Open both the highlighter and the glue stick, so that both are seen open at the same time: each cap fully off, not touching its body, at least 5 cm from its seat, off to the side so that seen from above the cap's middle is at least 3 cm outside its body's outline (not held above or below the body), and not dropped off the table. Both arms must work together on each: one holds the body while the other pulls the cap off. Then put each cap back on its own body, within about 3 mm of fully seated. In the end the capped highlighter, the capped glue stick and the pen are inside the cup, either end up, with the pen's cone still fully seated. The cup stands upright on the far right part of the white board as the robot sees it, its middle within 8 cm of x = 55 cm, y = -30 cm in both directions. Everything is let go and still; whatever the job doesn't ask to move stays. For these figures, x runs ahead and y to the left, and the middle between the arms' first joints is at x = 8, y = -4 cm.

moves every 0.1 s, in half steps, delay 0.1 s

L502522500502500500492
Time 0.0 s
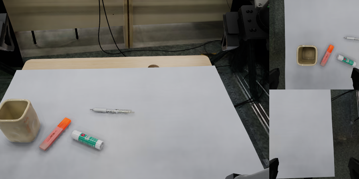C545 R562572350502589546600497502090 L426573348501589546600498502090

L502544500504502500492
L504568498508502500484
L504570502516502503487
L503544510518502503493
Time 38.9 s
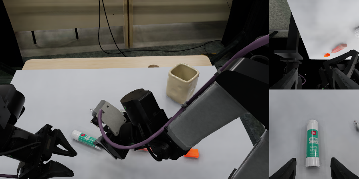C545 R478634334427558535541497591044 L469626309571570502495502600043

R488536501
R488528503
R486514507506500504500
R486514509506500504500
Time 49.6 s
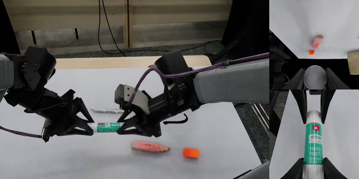C545 R492619330418558498497499600024 L477622330568574501496502600024

R556560495486520465490 L432542493492488540490
R562564495484522463490 L428546490490486542490
R564566495484522461490 L424546490490486544490
R568570493482524459490 L420548490490484546490
R572574494480524457490 L416552490489484550490
R577578492480526453490 L410554489489484552490
R567568491482522457490 L423544486488486543490
R533534490491508478490 L459524488493494524490
R514516493495504488490 L476514491495496514490
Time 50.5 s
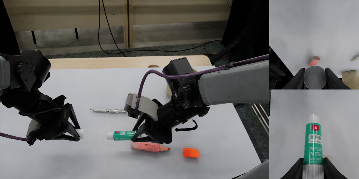C545 R502629330431573502510507599024 L466629329549587503488504599024

R506508492496502494490 L486508493496498506490
R504506492 L490506495
R502504494 L494504496
R502502494 L494504496
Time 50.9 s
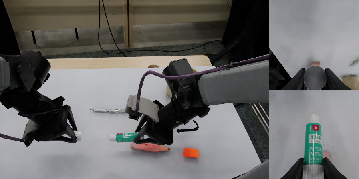C545 R503630330433574502511507599024 L465629329547588503487504599024

R500500494 L496504496
L496504498
L498504498
hold
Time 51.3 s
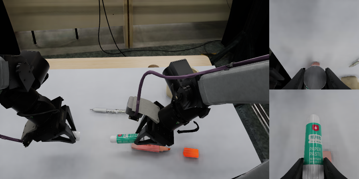C545 R503630330434575501511508599024 L464629329547588502486505599024

hold
R490484503506494508490 L512492501502504492490
R480470505509490516490 L524482501505508482490
R468454506513484527490 L540468504506510470490
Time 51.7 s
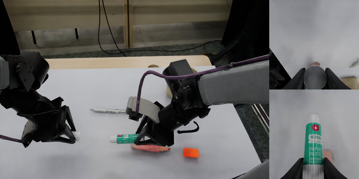C545 R503630329433574501511509599024 L464629329548588502487505599024

R457438510518478537490 L552458507508512460490
R455430514522478539490 L552454509508512458490
R455428518524478539490 L550454511510512460490
R465438518520484531490 L537462512510508470490
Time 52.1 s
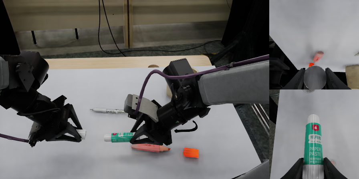C545 R499625329424565498503507600024 L470625328561579500493505600024

R475450519519488523490 L527468513509506478490
R481462515515492515490 L519476515509504484490
R485466515513494513490 L515478515509502488490
R487468515513494511490 L511480517506502490490
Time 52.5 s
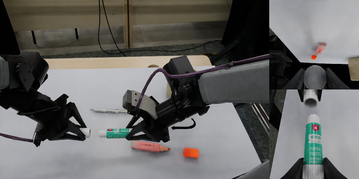C545 R497622329421561497499504600024 L473624328566575499495505600024

R487470515513494511490 L511482517506502492490
R489474513512496509490 L509484514506500492490
R494484508508498506490 L505490510504500496490
R498494504 L504494504
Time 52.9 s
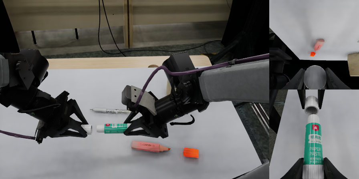C545 R496619331418558499497499600024 L474622329568573501496503600024

L502496504
hold
hold
hold
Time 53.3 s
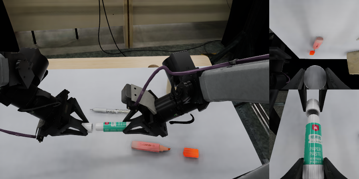C545 R495619331418557499497498600024 L474621330568573501496502600024

hold
R500502498
R498502496
R494502496 L504502500
R492502498 L508502500
R488502497 L512502501
R486504495 L514502499
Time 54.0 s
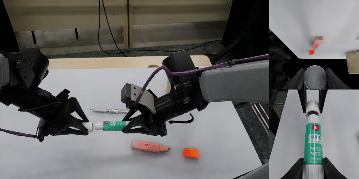C545 R495618331418557499497497600024 L475621330568573501496502600024

R486504495 L514502499
R482502497 L514504497
R488502497 L508504498
R492504498 L502504498
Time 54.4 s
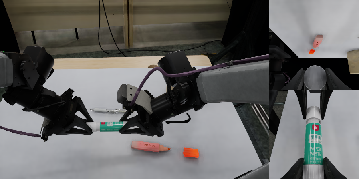C545 R493618331418558499497498600024 L477621330568573501496503600024

R494502498 L502504496
R494502498 L502504496
R494502496 L502504496
R494502496 L500504496
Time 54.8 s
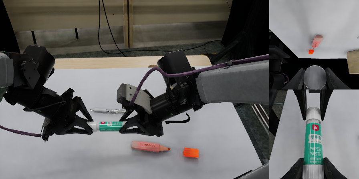C545 R493619331418558499498498600024 L477621331568573501496502600024

R494502498 L500504496
R496502498 L500502496
R498502498 L500502496
L500504496
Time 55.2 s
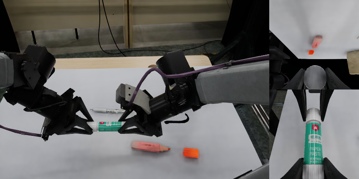C545 R492619331418558500498498600024 L477621331567574502496502600024

L502502496
L502502496
hold
hold
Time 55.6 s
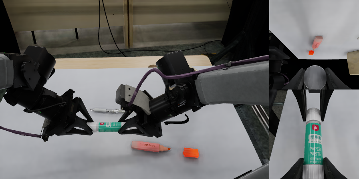C545 R492619331418558499498498600024 L477622330567574502496502600024

R482480497503492510490 L520484499503506488490
R464460496509486520490 L540470498503510476490
R454444492513480529490 L554456497506514466490
R442426489518474537490 L568442493506518456490
R437414487522468543490 L577432490507522448490
R435404485524464547490 L583424488509524442490
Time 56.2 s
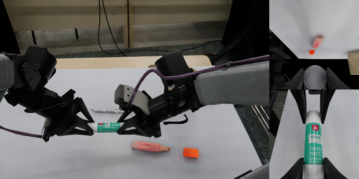C545 R492619330418558499498498600024 L477622330568574501496502600024

R435404485524466547490 L581424490509524442490
R435406485524466547490 L581424490509524444490
R450430491518474535490 L560444493506516458490
R464450496513482527490 L544462496504512470490
R466454498511484523490 L540466498503510474490
R476468499509488516490 L528476497503508482490
R484478501505492510490 L518484499501504488490
R490486501504496506490 L510492499500502494490
R496494502502498504490 L504496498500502498490
R500498502502500500490 L500500500500500500490
R500500502 L498502500
R504506502500502498490 L492506502500498504490
R508510502498504496490 L488508501500498508490
R512514503496504494490 L484510501499496510490
R516518503497506490490 L480514501499496512490
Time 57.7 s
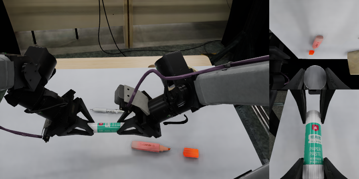C545 R492619330419558499498498600025 L477622330567574501495502600024

R516518503495506490490 L478514501499496514490
R516518503497506490490 L478514501497496514490
R516518503497506490490 L480514501497496512490
R516518503497506490490 L480514501497496512490
R516518503497506490490 L480514501497496512490
R516518503497506490490 L480512501497496512490
R516518501497506490490 L482512499497498512490
R514516501496506492490 L484512499497498512490
R514516499496504492490 L484510499499498510490
R512514499496504492490 L484510499499498510490
R504504498498500498490 L494502500500500504490
R494494498502498502490 L506496500500502498490
R494494498502498502524 L504496500
R496496500502498502524 L504496502
R498496502502498502520 L504496502
R496494500 L512488503502504492490
R494492498502496504500 L516486503505504488490
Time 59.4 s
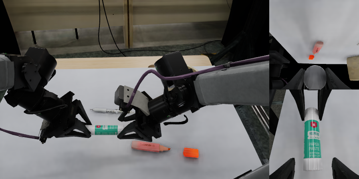C545 R492620331420559500499499600047 L475624330563578501494503600024

R494492498502496506500 L518484505505504486490
R514482499500498506500 L518484505505504486490
R532476500498500506500 L518484505505504488490
R546478498482518503500 L508480506506508490490
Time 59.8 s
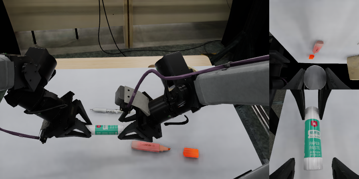C545 R496620331420560500502502600047 L476623330565576501495503600024

R548478494468530502500 L495478510508510496490
R542484492454544502500 L518470531526526505490
R539496488442554501500 L546466546539542516490
R537508484434558501500 L567466555551556523490
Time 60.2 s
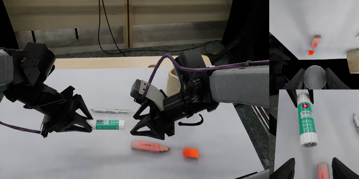C545 R502618332421561506520517596047 L479619333566575501504494600024

R539512486430562498500 L569472562559560529490
R543514490430566496500 L559478567563558531490
R543514490430568494500 L553480569566558533490
R545514490432568495500 L549480567566560533490
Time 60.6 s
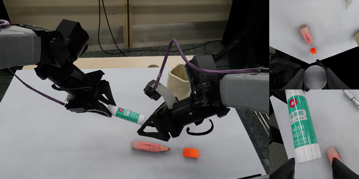C545 R509620331424565510549545574047 L492614341558582502537471588024

R545516490432568497500 L547478566568560534490
R545518490432568497500 L547478568570562534490
R545520488430568496500 L547476568570562534490
R545518488432570497500 L548476571572562534490
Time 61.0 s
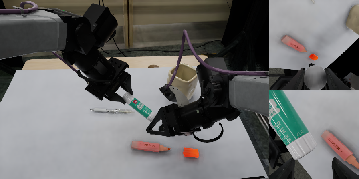C545 R517623331431571513571564530047 L502610350548587511570454556024

R547518488434570497500 L548474571574564534490
R547516490436570499500 L550472573574564534490
R547516490436570499500 L552468575574564532490
R547516490436570499500 L556464579576564532490
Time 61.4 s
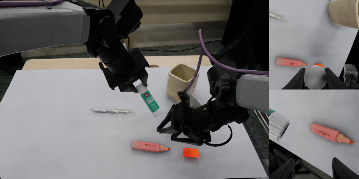C545 R524626330436576514573566482047 L511608357543588523587454515024

R545516490436572501500 L558462579577564530490
R544514494438572501500 L564458581577566530490
R544512496440572499500 L568454584577566530490
R544510498440572499500 L576450588579566530490
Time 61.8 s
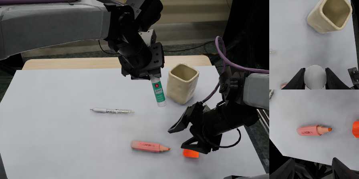C545 R532630329440579512558553438047 L521604366542584534590467472024

R544508498442572499500 L580446588579566530490
R544508498442574499500 L576448582573560526490
R544510498442574499500 L570448576567552523490
R546510496442574499500 L547458556549534517490
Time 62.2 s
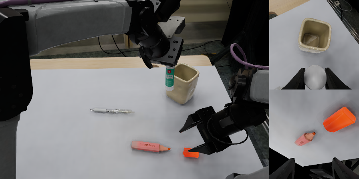C545 R537632328443582510533534412047 L531601375545579542580486442024

R548510496442574499500 L528466539536518510490
R544510496446568499500 L515474527526508505490
R540508494448562499500 L509476522520502501490
R526504493464542498500 L511476523518500499490
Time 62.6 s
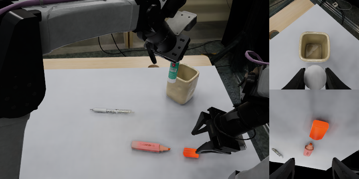C545 R544634328446584508500509400047 L533599377545577545575495434024

R516500495478524499500 L511478521516500499490
R506496494488512497500 L509480518514498499490
R504496496492506498500 L507484512510498499490
R504496496494504498500 L506490508506498498490
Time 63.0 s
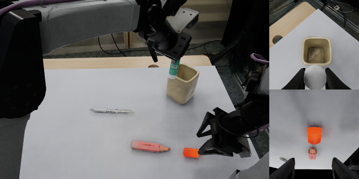C545 R546635328447584507490501401047 L534597380545574550575499433024

R504494498 L502496504
R504496498
R502496498
hold
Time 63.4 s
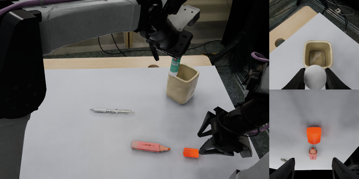C545 R546634328447585506489499401047 L535596380545573551575500434024

hold
hold
hold
hold
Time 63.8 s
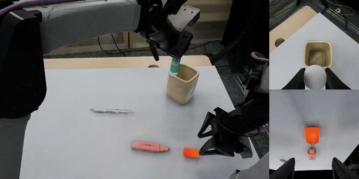C545 R546634327447585505489499401047 L535596380545573551575500434024

L517504515498502500490
L533506530
L531508526
L523516519
L517516513494504504490
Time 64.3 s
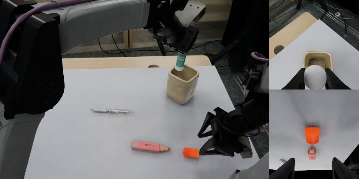C545 R546634327447585505489499401047 L540596387546572552575499434024

L521510515
L517512511496504504490
L512516505496504504490
L510516503494504504490
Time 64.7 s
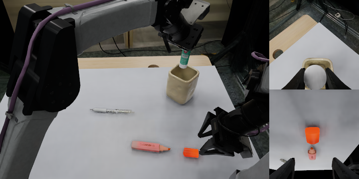C545 R546634327448585505489499401047 L544596390547571552575500434024

L508514502494504504490
L510510503496504504490
L510512503496504504490
L508514500494504504490
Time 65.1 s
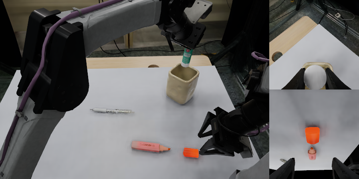C545 R546634327448585505489499401047 L546596392547571552575500433024

L504514496494504504490
L500514492494504504490
L497514490494504504490
L498510492
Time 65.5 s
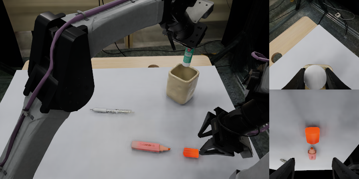C545 R546634327448585505489499401047 L546597392546572551574500433024

L498510492
L498508492
L498508494
L498508496
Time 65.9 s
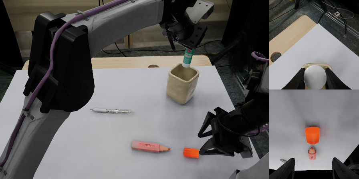C545 R546634327448585505489499401047 L546598391547573550574499432024

L498506498
L498504500
hold
hold
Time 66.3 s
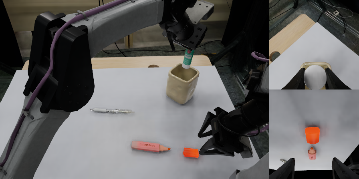C545 R546634327448585505489499401047 L546598391547574549573499432024

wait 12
L500516500
L500530500
L502548500
L504544504506498496490
L508536508510498491490
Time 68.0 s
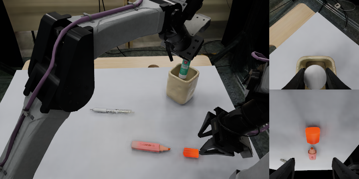C545 R546634327448585505489499401047 L545614389542579545573499432024

L509518512513498489490
L513496515515500485490
L517472519517500485490
L515470517515498485490
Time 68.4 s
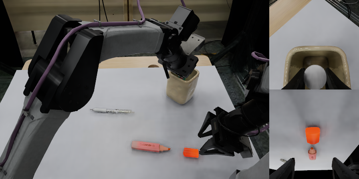C545 R546634327448585505489499401047 L545623389543578545573499432024

L513470515513498487490
L509478512510498491490
L507478510510500491490
L507478510510500493490
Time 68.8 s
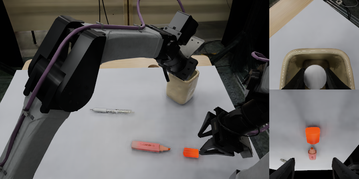C545 R546634327448585505489499401047 L545625390544576547573499432024

L506484508508498492490
L508482508508498492490
L506486508508498494490
L504484506506498494490
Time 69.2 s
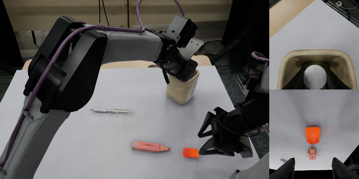C545 R546634327448585505489499401047 L546626390546575548573499432024

L502484504
L502484502
L500484502
L500484502
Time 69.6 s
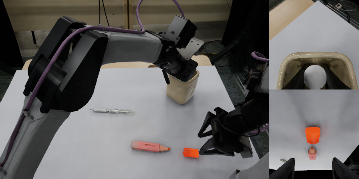C545 R546634327448585505489499401047 L546626391546574549573499432024

L500486502
L500486500
L500486500
L500486500
L500488500
L500488498
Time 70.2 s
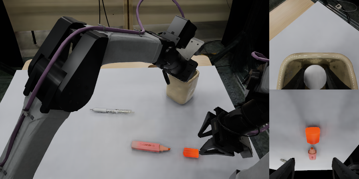C545 R546634327448585505489499401047 L546626391547574549573499432024

L500488500
L500488500
L502488500
L502492500
L502494502
